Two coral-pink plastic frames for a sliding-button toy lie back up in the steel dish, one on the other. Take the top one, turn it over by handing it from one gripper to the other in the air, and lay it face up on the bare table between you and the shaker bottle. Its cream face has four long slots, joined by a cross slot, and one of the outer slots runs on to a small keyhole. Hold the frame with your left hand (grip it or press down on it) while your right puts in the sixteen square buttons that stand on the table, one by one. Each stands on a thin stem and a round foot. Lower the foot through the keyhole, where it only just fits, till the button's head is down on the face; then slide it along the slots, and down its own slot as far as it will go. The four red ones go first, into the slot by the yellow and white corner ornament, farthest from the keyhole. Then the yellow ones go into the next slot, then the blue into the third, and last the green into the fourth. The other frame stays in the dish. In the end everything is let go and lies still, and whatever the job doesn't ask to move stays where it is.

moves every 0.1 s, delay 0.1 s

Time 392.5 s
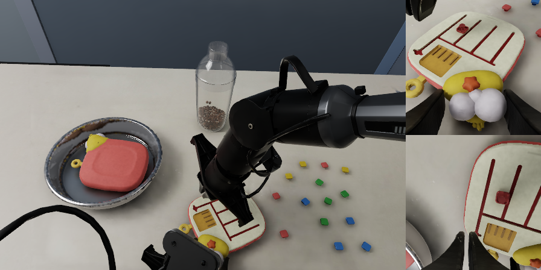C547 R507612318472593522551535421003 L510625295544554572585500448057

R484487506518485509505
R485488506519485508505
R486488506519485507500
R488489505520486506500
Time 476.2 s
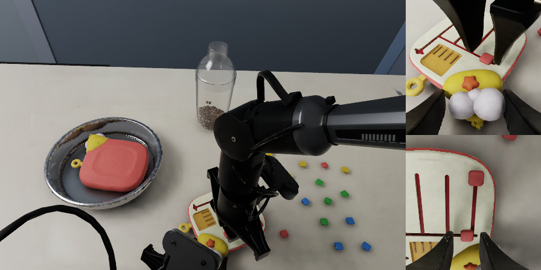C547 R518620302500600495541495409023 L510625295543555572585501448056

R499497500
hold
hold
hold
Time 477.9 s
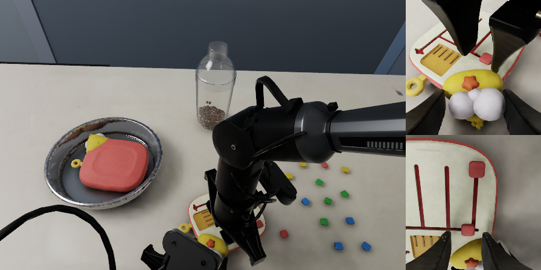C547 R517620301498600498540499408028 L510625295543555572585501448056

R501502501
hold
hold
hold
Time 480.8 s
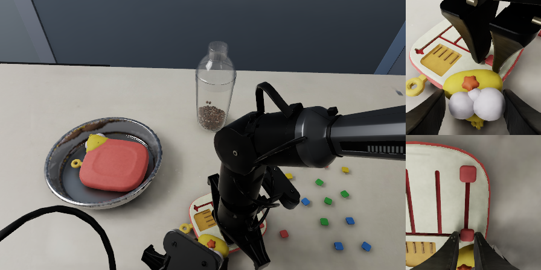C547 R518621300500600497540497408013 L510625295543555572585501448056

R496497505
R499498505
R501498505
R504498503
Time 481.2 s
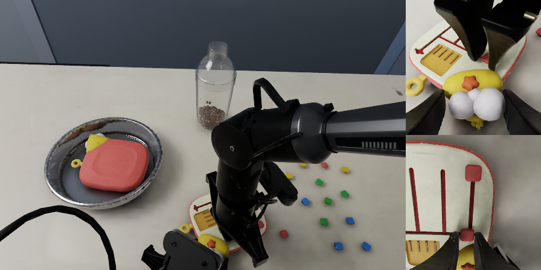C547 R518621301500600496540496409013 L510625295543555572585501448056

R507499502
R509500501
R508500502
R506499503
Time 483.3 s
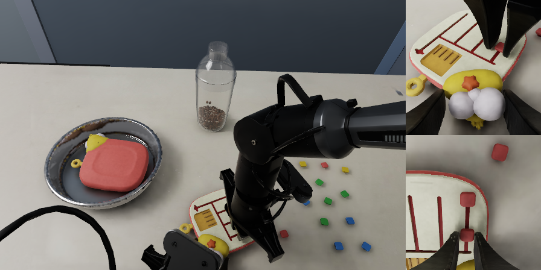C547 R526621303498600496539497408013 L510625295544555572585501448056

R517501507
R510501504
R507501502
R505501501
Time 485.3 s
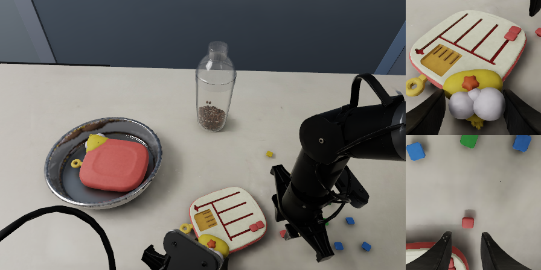C547 R545620304500600500524500403026 L510625295544555571585501447056

R502509500
R501510500
R501509499
R501508498
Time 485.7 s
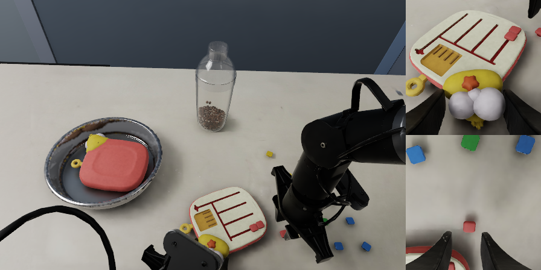C547 R545622305499600502524502403026 L510625295544555571585501447056

R502506498
R502505498
R502505497
R502505497
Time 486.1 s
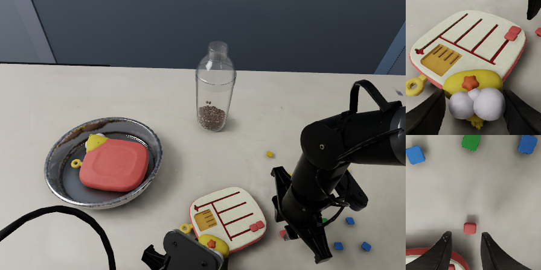C547 R545623305499600502524502403026 L510625295544555571585501447056

R501504498
R501502499
hold
hold
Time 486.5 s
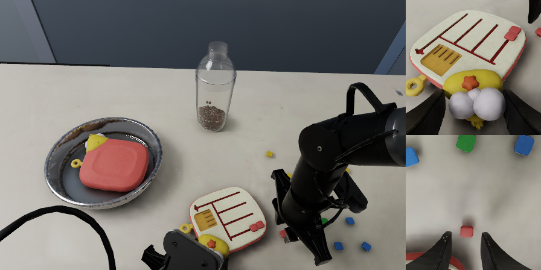C547 R545624304500600501523501403026 L510625295544555571585501447056

hold
R500505500
R500509501
R500508501
R500504500
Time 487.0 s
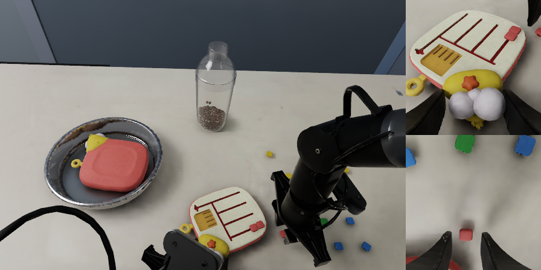C547 R545625304500600500523500403026 L510625295544555571585501447056

R500501500500500501473
R500500499499500501473
R499500500500500501487
R499500500500500500488
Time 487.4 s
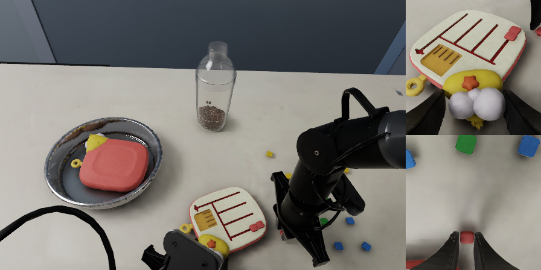C547 R546626305500600501523501403013 L510625295544555571585501447056

R499500500500500500488
R499500499500500500488
R499489499
R498478500
R486473506501498502490
R473473514502497503490
R464476518503496504490
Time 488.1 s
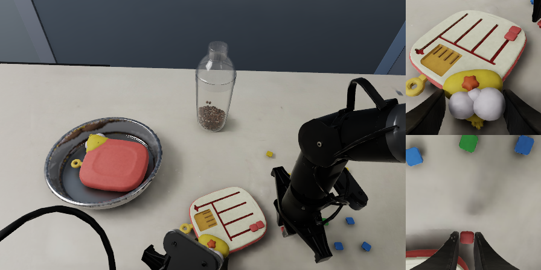C547 R544621306500600501524501403013 L510625295544555571585501447056

R473483511502497503490
R471492508502497503490
R467498508502497504490
R459499512503496505490
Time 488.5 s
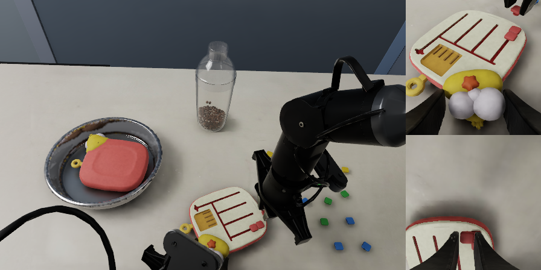C547 R533617310495600504529505404013 L510625295544555571585501447056

R466498511503497505490
R464498511504497505490
R460498510505496506490
R458498510505496506490
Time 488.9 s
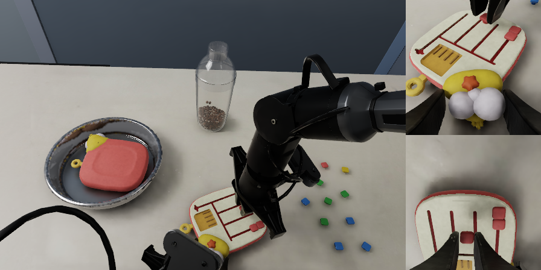C547 R524617313491599506532508406013 L510625295544555571585501447056

R460498508505496506490
R466499506504496506490
R471499505504497505490
R475498504503497504490
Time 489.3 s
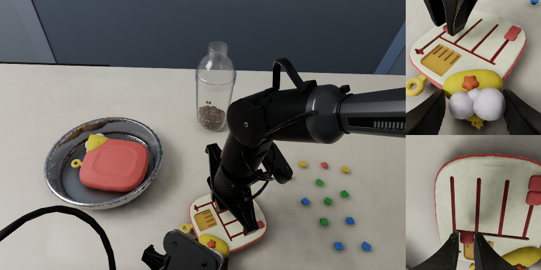C547 R512618315485598510536514408013 L510625295544555571585501447056

R479497504503498503490
R482498503502499503490
R485499503
R486499502
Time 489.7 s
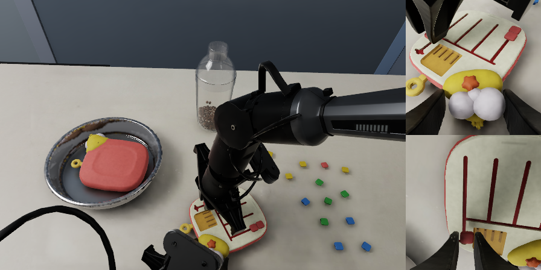C547 R508619315483598511538516409013 L510625295544555571585501447056

R485499502
R485499502
R486499502
R490498502
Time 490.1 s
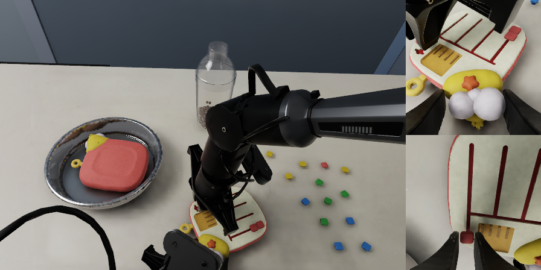C547 R505620315483598511538516409013 L510625295544555571585501447056

R492497502
R494496502
R494496501
R494496501
R494496502
R495496502
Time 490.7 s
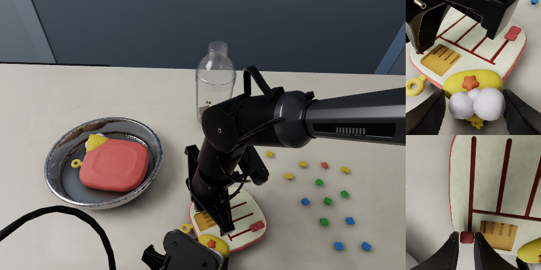C547 R504620316483598511538517409013 L510625295544555571585501447056

R497498501
hold
hold
hold
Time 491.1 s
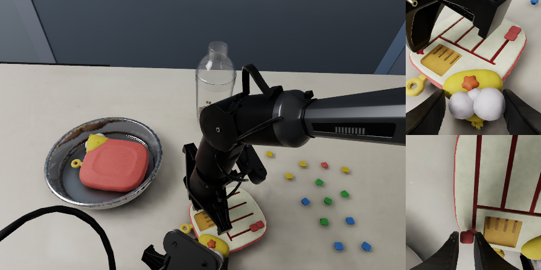C547 R503620316482598512538518409013 L510625295544555571585501447056

R499500498
R498501497
R498502497
R500503498
R501504498
R503505497
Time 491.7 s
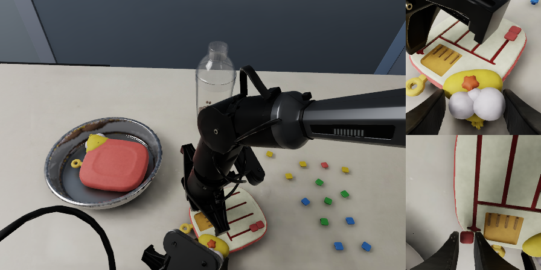C547 R502620316481597512537519409013 L510625295544555571585501447056

R505506495
R507505494
R508504493
R508502493
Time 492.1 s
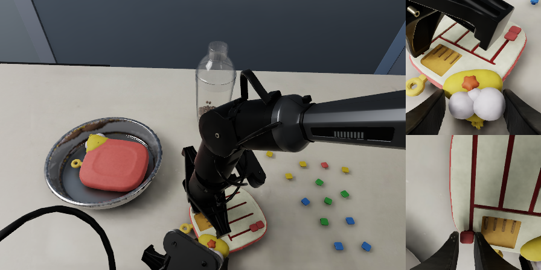C547 R503621315481597512537519409013 L510625295544555571585501447056

R508502493
R507502494
R505503495
R505504495
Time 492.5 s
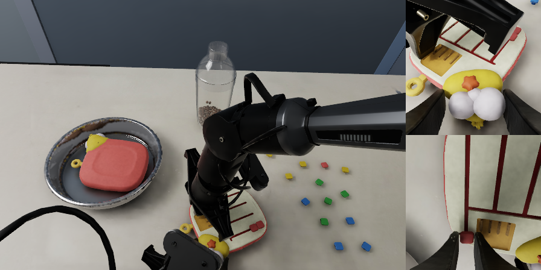C547 R504621314481597513537519409013 L510625295544555571585501447056

R504504496494499494490
R504505496489499488490
R504504498486499484490
R505504498484499482490
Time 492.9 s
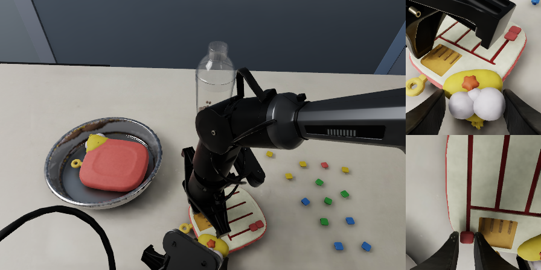C547 R503621315486599508538512408013 L510625295543555572585500448056

R507505499489499487490
R509505500494499492490
R511504501497500496490
R511502502499500497490
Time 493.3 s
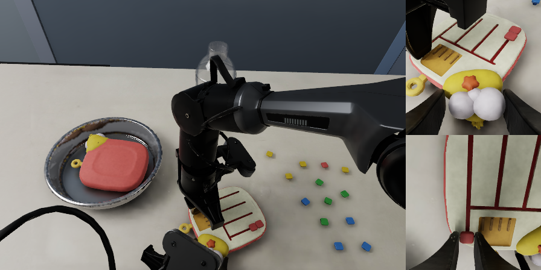C547 R503622315497600497539499408013 L510625295543555572585500448056

R510502501499499497490
R510502501499499497490
R509502500499500497490
R509502500498500497490
R509502500498500497490
R508502500
R505502500
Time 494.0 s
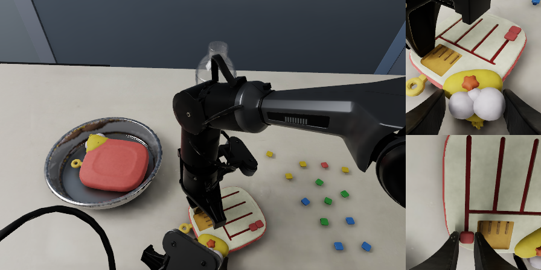C547 R504622315498600496539497408013 L510625295543555572585500448056

R504502500
R504502500
R503502500
R502502500
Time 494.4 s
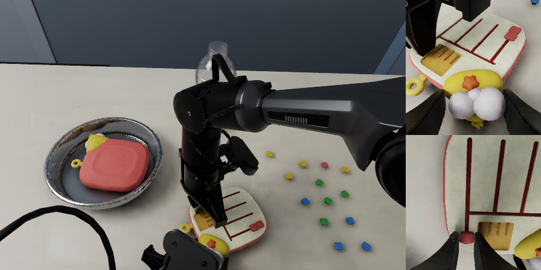C547 R505622315499600496539497408013 L510625295544555572585501448056

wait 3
R503500501
R505499502
R510499504
R513498505
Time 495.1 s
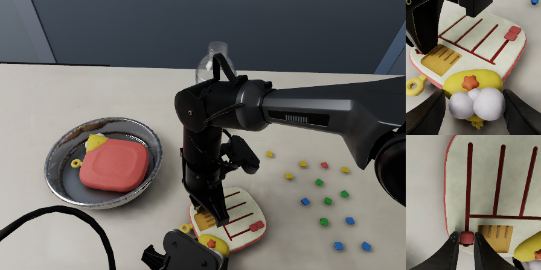C547 R506622316499600496539496408013 L510625295544555572585501448056

R515498505
R515498504
R512498502
R510498501
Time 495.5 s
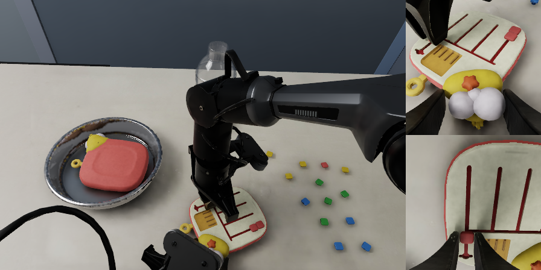C547 R510622318500600495539495408013 L510625295544555571585501447056

R509498500
R508498500
R507498500
R508498500
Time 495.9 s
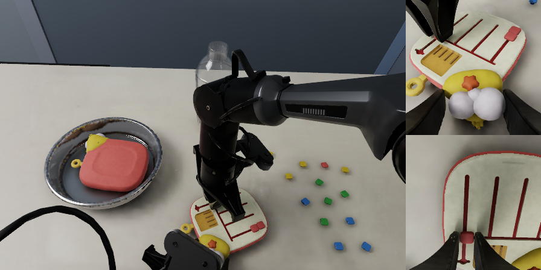C547 R512622317500600495540495408013 L511625295544555571585501447056

R505498498
R503498496 L498501501
R501498495 L498501501
R499498493 L498501501
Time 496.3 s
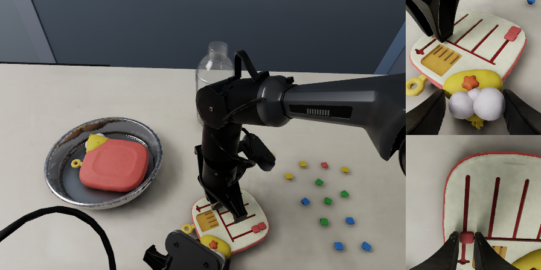C547 R512622317499600495540496408013 L511625294545555571584501446056

R497497491 L498501501
R496497490 L498501501
R497498491 L498500501
R497498492 L498501501
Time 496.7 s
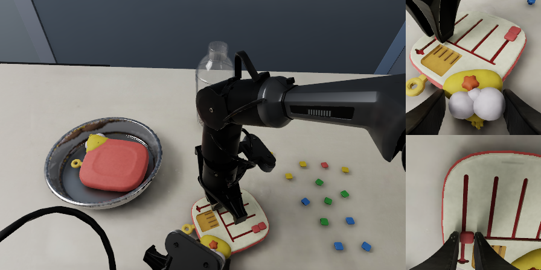C547 R512622317500600496539496408013 L511625294545555571585500447056

R497498492 L498501501
R497498493 L498500501
R497498493 L498500501
R497498493 L498501501
R497498494
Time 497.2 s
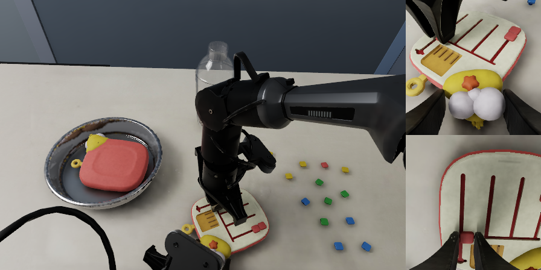C547 R513622316500600496539496408013 L511625294544554571585500447056

R497498497
R497498499
R497498500
R498498500
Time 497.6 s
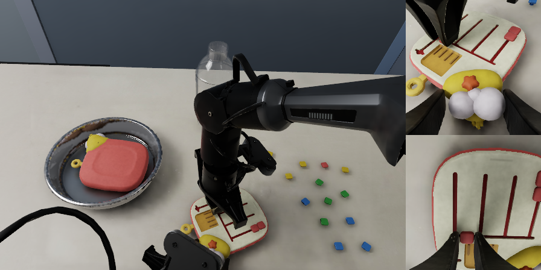C547 R512622315500600495539496408013 L511625295544554572585500447056

R498498500
R498499501
R498499501
R499499501
R499499501
R499499501
R499499501
R499499501
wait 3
R500499497
R502499492501499501490
R505499486
R506499482
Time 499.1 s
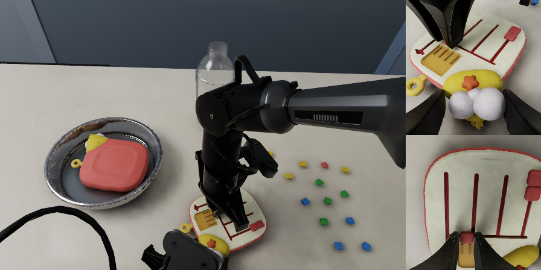C547 R513622313500600496539496408013 L510625295544554572585500448056

R507499480
R508499480
R508499480
R508500480
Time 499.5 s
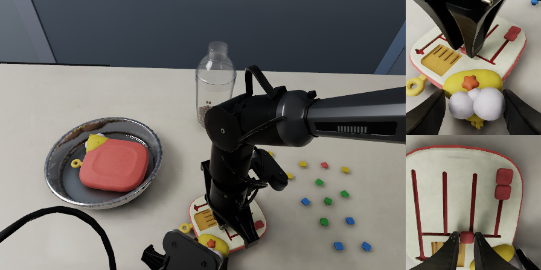C547 R516621305500600496540496409013 L510625295544554572585501448056

R507499482
R506498485
R504498488
R504497491
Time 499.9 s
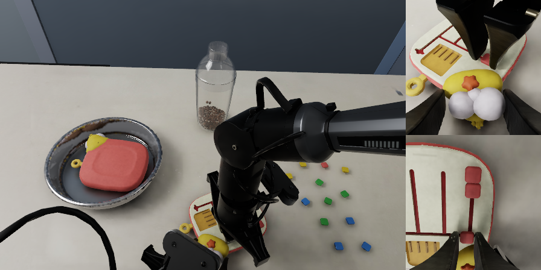C547 R519621300500600496540497409013 L510625295544554572585501447056

R502497498
R500497504
R498498508
R496497511
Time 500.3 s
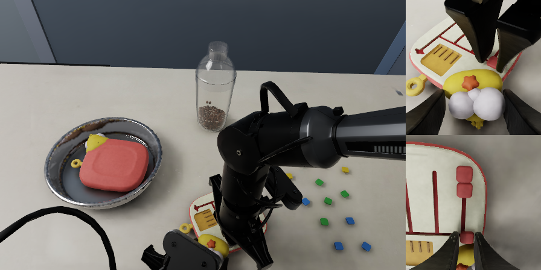C547 R519621299499600496540497409013 L510625295544554572585501447056

R496497510
R498498510
R501498511
R504499510
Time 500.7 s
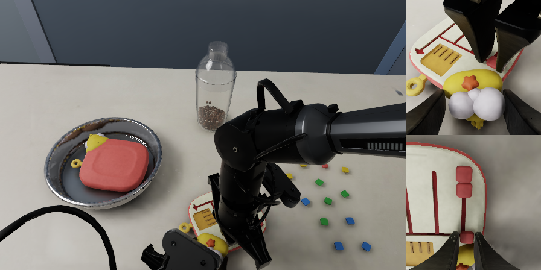C547 R519621300500600495540496408013 L510625295543554572585501448056

R506500508
R507500506
R507500506
R507500505
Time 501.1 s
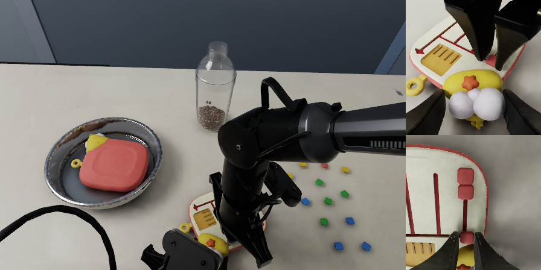C547 R519621300499600495540496408013 L510625295543554572585500448056

R506500505
R506500506
R506500506
R506500505
R506500505
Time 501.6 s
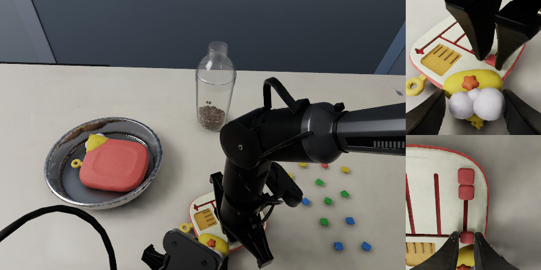C547 R519621300498600495540497408013 L510625295544554572585500448056

R505500504
R502500501
hold
hold
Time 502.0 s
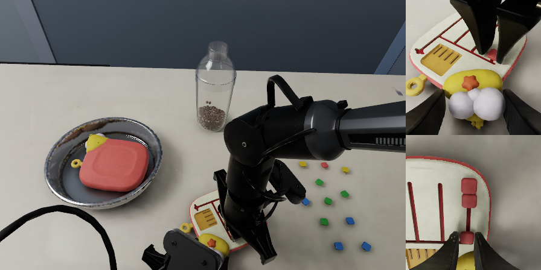C547 R521621302499600496539497408013 L510625295544554572585500448056

hold
R505501501
R511502502
R515502504
R516503506
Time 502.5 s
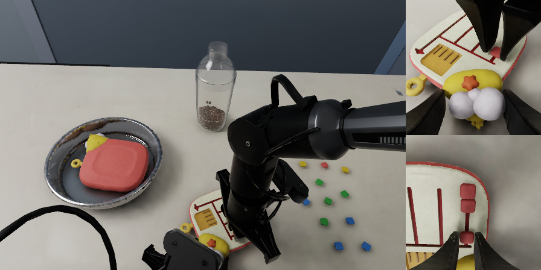C547 R523621302499600496540497408013 L510625295544554572585500448056

R514503505
R512502505
R509502503
R507501502
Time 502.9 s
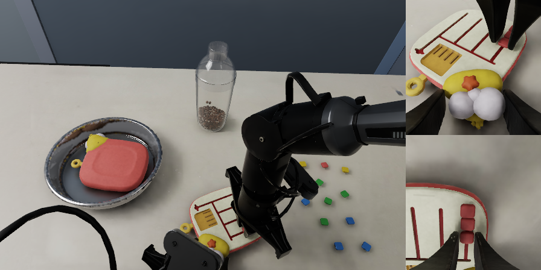C547 R527621304499600496541497409013 L510625295544554572585501447056

R505502501
R502502500
R501502500500502499514
R500501500500502499510
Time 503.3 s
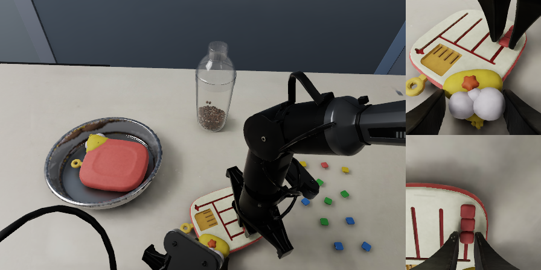C547 R527621304498600496541497409015 L511625295544554571585501447056

R500496501500502499507
R500492501
R506492512500503500500
R512494523500504500500
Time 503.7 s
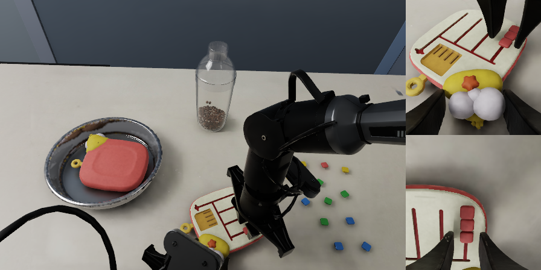C547 R528620305499600496540497408023 L510625295544554571585501447056

R519496533500505500506
R524498536500505499506
R526501535500505499500
R519503524499503499500
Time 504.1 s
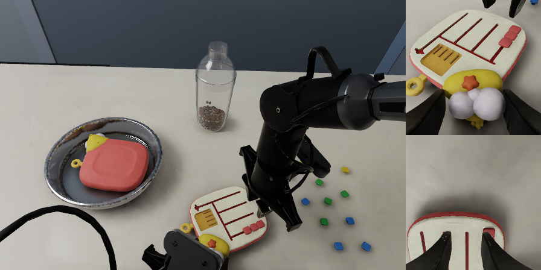C547 R533618315498600498535499406028 L510625295544554571585501447055

R521504523499503499500
R524504524499503499500
R530504529499504499500
R523504523499503499500
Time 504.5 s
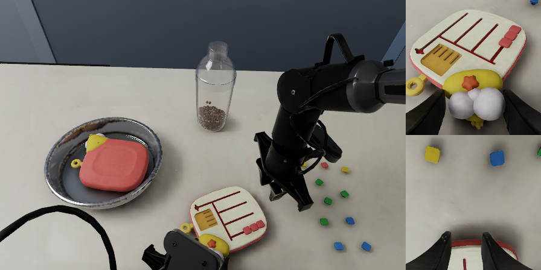C547 R542618325499600499530499405028 L510625295544554571585501447055

R525505521499503499500
R528505521499503499500
R533505525499504500500
R525505518499503500500
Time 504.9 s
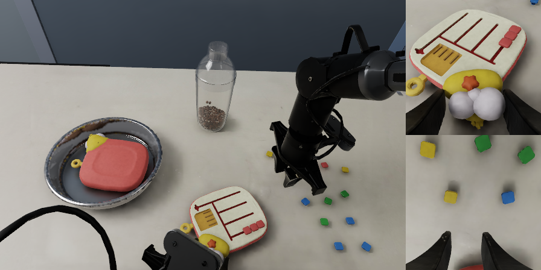C547 R551618333499600499526500404028 L510625295544554571585501447055

R526505517499503500500
R530506517499504499500
R534506519499504499500
R537506519499504499500
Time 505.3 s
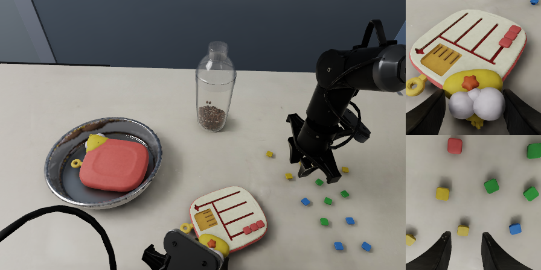C547 R561619339500600500522500403028 L510625295544554571585501447055

R535505516499504500500
R531505513499504500500
R522505509
R518505507
